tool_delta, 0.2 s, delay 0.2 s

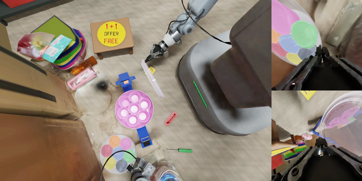R 61 766 351, -71 49 -51, 38 -34 -86, 1. L -25 853 -270, -20 98 1, 77 16 -61, 2. Camera 937, 0 98 21, 100 0 0

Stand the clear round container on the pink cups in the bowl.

R500500500500500500499 L517460439502501507498
